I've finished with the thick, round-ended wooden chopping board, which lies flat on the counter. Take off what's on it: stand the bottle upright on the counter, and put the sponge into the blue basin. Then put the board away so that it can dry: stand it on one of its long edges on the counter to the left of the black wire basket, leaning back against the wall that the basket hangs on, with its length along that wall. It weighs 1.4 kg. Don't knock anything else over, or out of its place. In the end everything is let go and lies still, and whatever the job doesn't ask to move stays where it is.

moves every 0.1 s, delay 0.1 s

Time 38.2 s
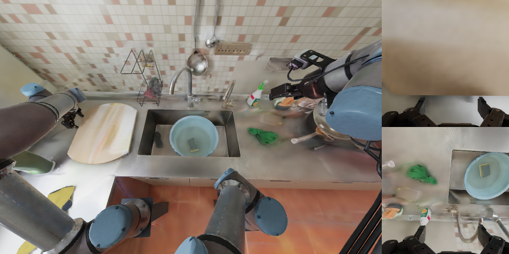C562 R583594335496588547400498496088 L310695365500600500504500400087

L517503496
L518499495
L520499494
L521499493500501500500
L522499492
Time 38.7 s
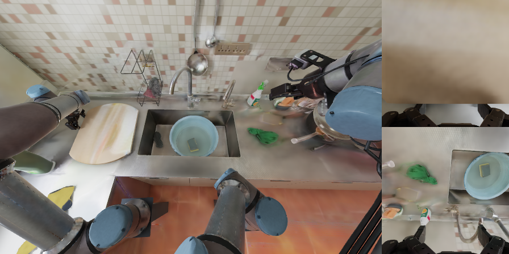C562 R583594335496588547400498496088 L316696363500600500504500400087

L523498491
L523498491
L524498491500501500500
L524498491
L524499491
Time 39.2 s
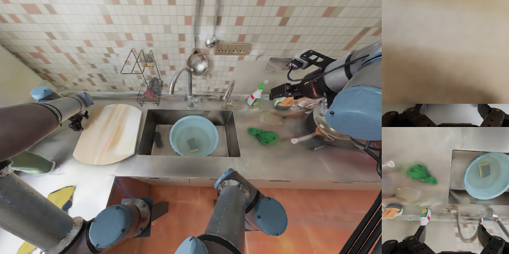C562 R583594335496588547400498496088 L322696361500600499503499400087

L524499490501501500500
L524499490
L524498490501502499500
L524498490
L524498490
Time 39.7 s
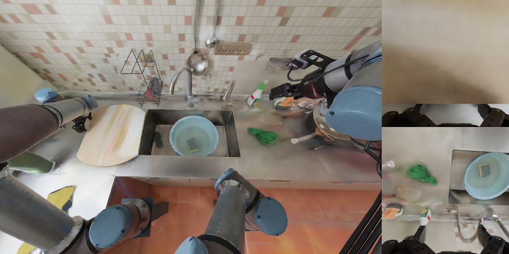C562 R583594335496588547400498496088 L329696358500600500502500400087

L524498491
L524499491
L524499491
L524499491500501500500
L524498490
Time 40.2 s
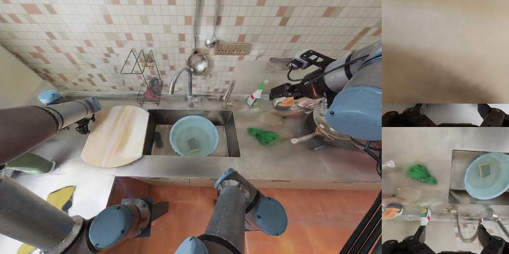C562 R583594335496588547400498496088 L336696355500600500502500400087

L523498491
L520498492
L517495493
L514491494
L510486495
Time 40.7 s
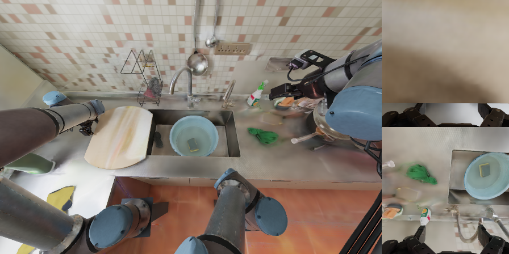C562 R583594335496588547400498496088 L342696353500600500501500400087

L506481497
L503481497
L501479498
L499477499
L498475500
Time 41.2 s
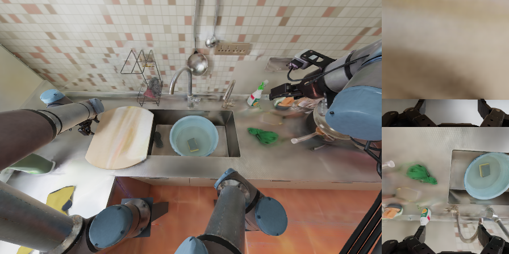C562 R583594335496588547400498496088 L343691352500600500501500400087

L498480500
L499486500
L499491500
L500495500
L500496500
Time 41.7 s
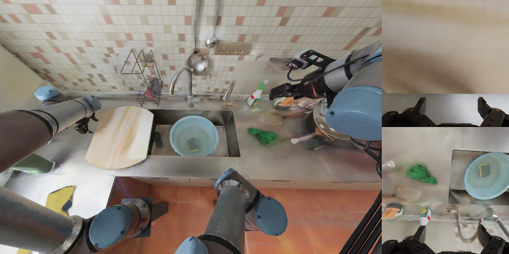C562 R583594335496588547400498496088 L342686352500600500501500400087

L500497500
L500498500
hold
hold
hold
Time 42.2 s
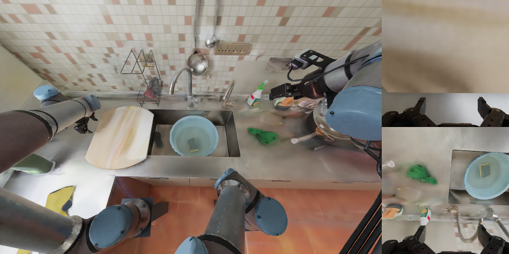C562 R583594335496588547400498496088 L342686352500600500501500400087

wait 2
L507500501499502500500
L527498505498505500500
L557496508496509499500
L593495508494514499500
L626493504492519499500
L607494501493516499500
L626494491491520500500
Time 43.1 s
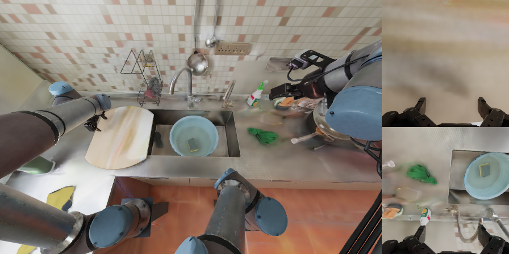C562 R583594335496588547400498496088 L362684355501600496490496401087

L639494477490523501500
L614495478492519501500
L627495463490523502500
L630496447489526503500
L603497454491521503500
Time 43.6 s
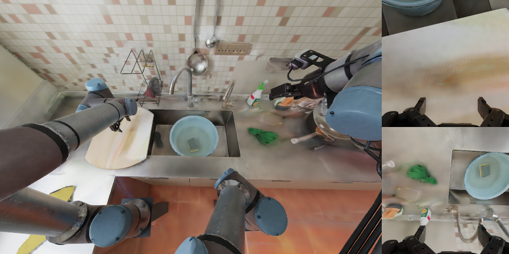C562 R583594335496588547400498496088 L403682349498599486467486407087

L606498439491524504500
L600499428491525505500
L597501417490527506500
L586502412491528507500
L570503416492526508500
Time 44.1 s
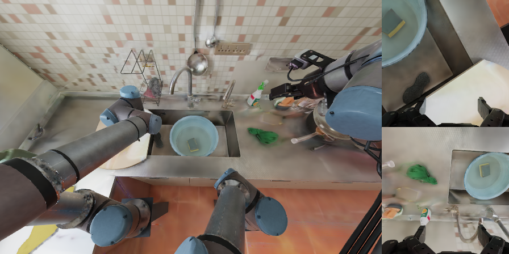C562 R583594335496588547400498496088 L432681331490597479447477418087

L551503427494522507500
L534503445495517506500
L519502464497511504500
L510502479498506503500
L504502489499503502500
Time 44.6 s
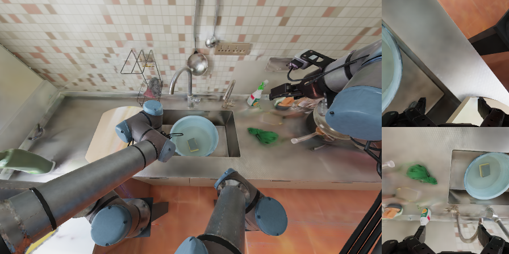C562 R583594335496588547400498496088 L448682311479595476432468433087

L502501494
L500501497
L500501498
hold
hold
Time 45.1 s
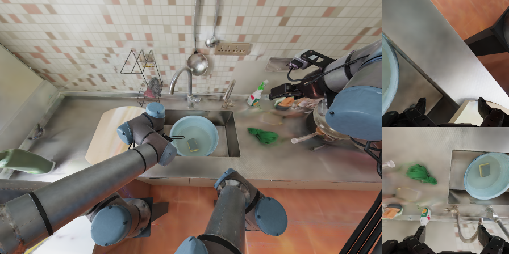C562 R583594335496588547400498496088 L448682310478594476432467434087

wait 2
L497501501499501502500
L491505504496502509500
L482509508492505519500
L472512515487510532500
L465512523483515543500
L461510533480521552500
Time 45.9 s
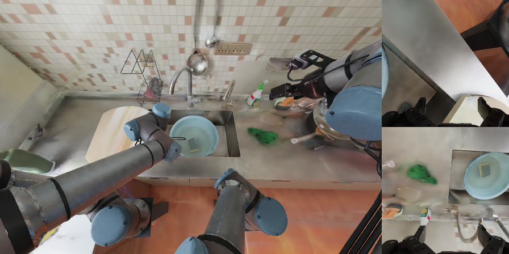C562 R583594335496588547400498496088 L444684311464589471435454439087

L464507545477527558500
L471505556475533560500
L483505566474537559500
L495507571473538555500
L506511570474537548500
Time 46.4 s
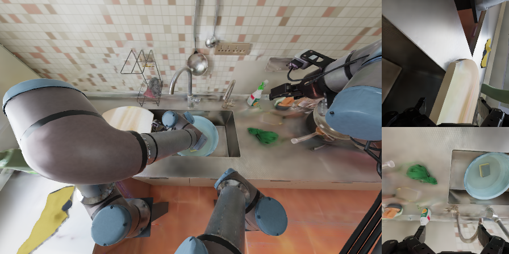C562 R583594335496588547400498496088 L433686326411539475468409474087

L513514563477532539500
L514514549482525528500
L511511533488516518500
L508508520493509510500
L504505510496505505500
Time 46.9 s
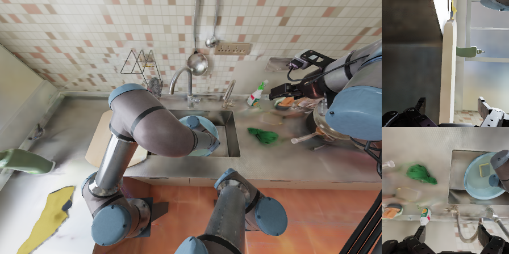C562 R583594335496588547400498496088 L436689341400504497496400498087

L502503505498502502500
L501502502
hold
hold
hold
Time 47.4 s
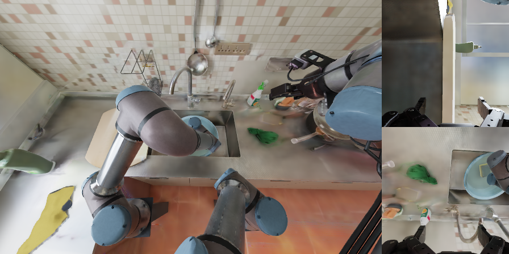C562 R583594335496588547400498496088 L437690342400502499498400500087

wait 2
L484500501500500502500
L453502500500500505500
L437503499500500506500
L443503498500500506500
L459502498500500504500
L476501498
L487501499
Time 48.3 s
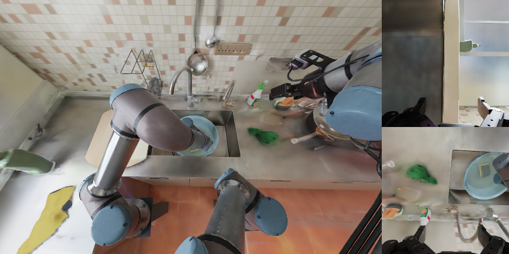C562 R583594335496588547400498496088 L423691342400497499503400500087

L494500499
L496500500
hold
hold
hold
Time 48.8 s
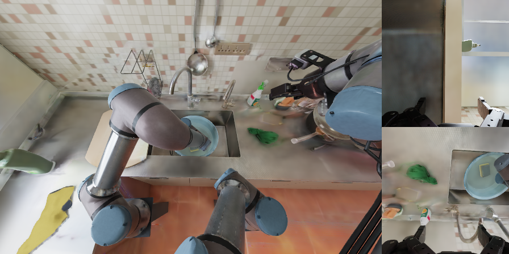C562 R583594335496588547400498496088 L421691342400496499504400500087

hold
hold
hold
L501500500500500500460
L501500500500500500460
L501500500500500500460
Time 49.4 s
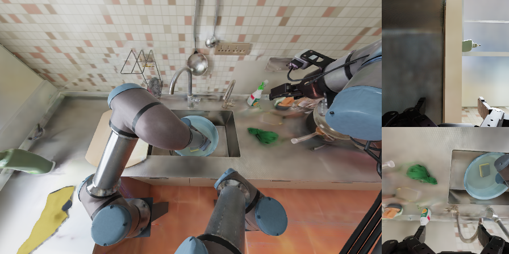C562 R583594335496588547400498496088 L421691342400496499504400500086

hold
L501500500500500500460
L501500500500500500460
L500500500500500500460
L500500500500500500460
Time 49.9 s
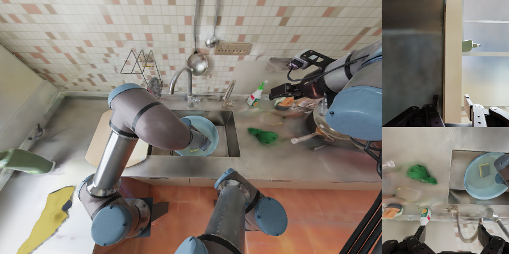C562 R583594335496588547400498496088 L421691342400496499504400500031

L500500500500500500469
L500501500500500500472
L500500500500500500472
L500500500500500500472
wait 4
L500495500500500497490
L499489500500500495490
L499488500500500494490
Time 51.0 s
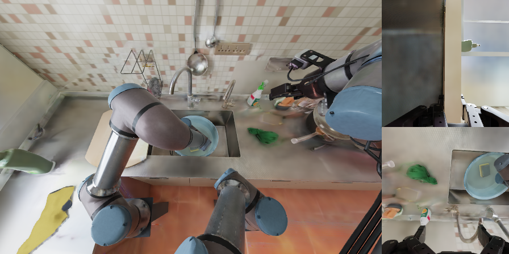C562 R583594335496588547400498496088 L421691342400497499503400501028

L497484500501500493490
L495481500500500492490
L495484500500500493490
L491484500500500494490
L487486500500500495490
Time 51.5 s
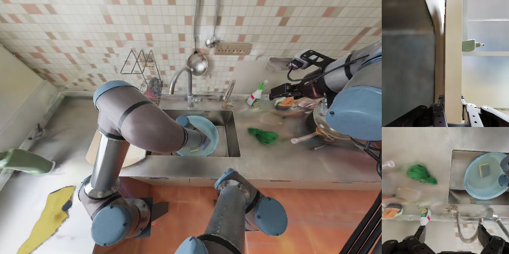C562 R583594335496588547400498496088 L420686342400504499496400500027

L483486500500500495490
L480486500500500495490
L482487500500500496490
L481488500500500496490
L481488500501500496490
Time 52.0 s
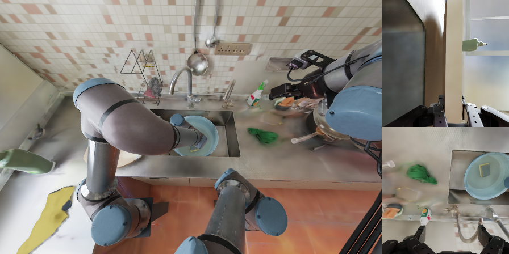C562 R583594335496588547400498496088 L416683342400509499491400500027

L479489499500500496490
L478488499500500496490
L480490500500500497490
L479490500500500497490
L479490500500500497490
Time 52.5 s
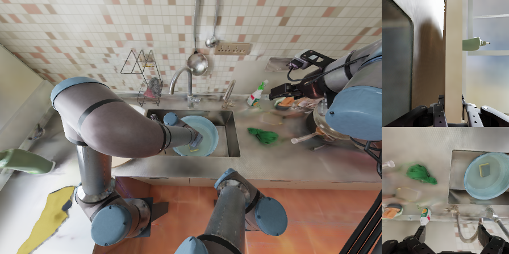C562 R583594335496588547400498496088 L410680342401513499487401500027

L478489500500500497490
L477489500500500496490
L480490500500500497490
L480489499500501496490
L480489499500501496490
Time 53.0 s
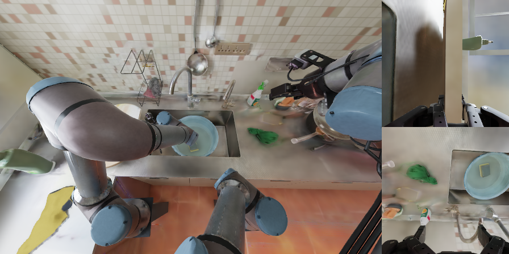C562 R583594335496588547400498496088 L403677342401517499483401500027

L479488499500501496490
L478487500500500496490
L481489500500500496490
L482487500501500496490
L483485500501500495490
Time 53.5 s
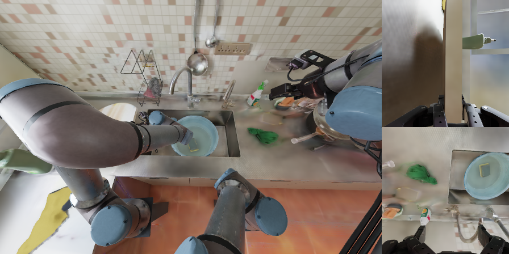C562 R583594335496588547400498496088 L398674342402521499479402500027

L484483500501500494490
L484481500500500493490
L486483500500500494490
L486482500500500493490
L487481499500500493490
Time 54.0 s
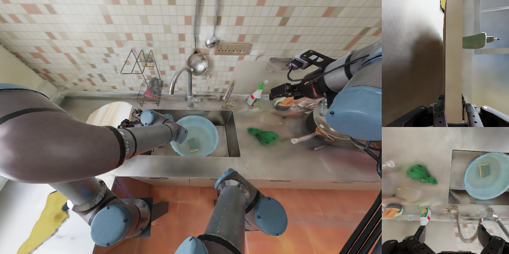C562 R583594335496588547400498496088 L393670342404527499473404500027

L487480499500500492490
L487479499500500492490
L488481499500500493490
L489481499500500493490
L489480499500500493490
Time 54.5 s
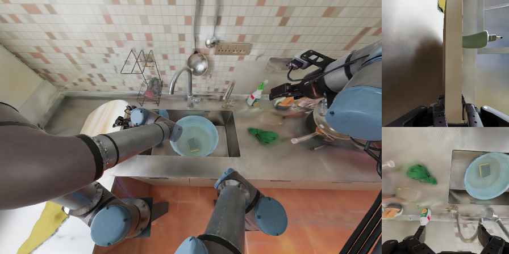C562 R583594335496588547400498496088 L390664342406534499466406500027

L489479500500500492490
L489478500500500491490
L491480500501500492490
L491480499501500492490
L491479499501500492490
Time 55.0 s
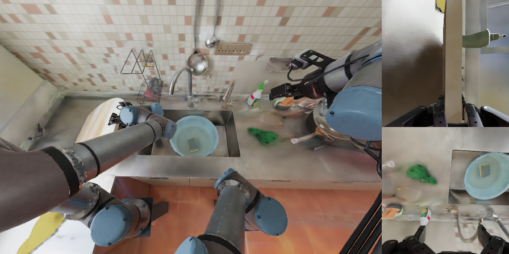C562 R583594335496588547400498496088 L387659342409541499459409500027

L490478499500500491490
L490477499500500491490
L491480500500500492490
L491480500501500491490
L491479501501500491490
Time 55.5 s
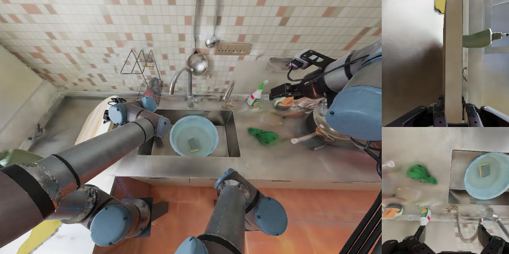C562 R583594335496588547400498496088 L384653342413550499450413500027

L491478501501500490490
L490477501501500490490
L492480500501500491490
L491479500501500491490
L491479500501500490490
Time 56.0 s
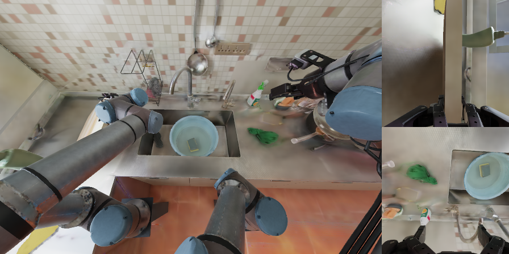C562 R583594335496588547400498496088 L382648342418557499443418500027

L491478500501500490490
L491477500500500489490
L492479500500501490490
L492479500500501490490
L491479500501500489490
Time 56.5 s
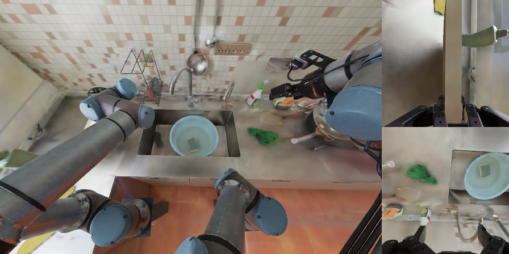C562 R583594335496588547400498496088 L379641342425566499434425500027

L491478500501500488490
L490477500501500488490
L492480500501500490490
L492480500501500489490
L492479501501500488490
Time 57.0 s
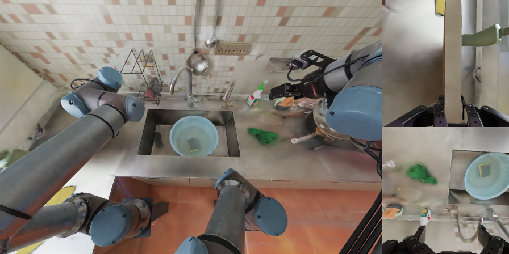C562 R583594335496588547400498496088 L377636342433574499426433500027

L492478501501500487490
L492479501501500487490
L492478500501500486490
L491477500501500485490
L491476500501500484490
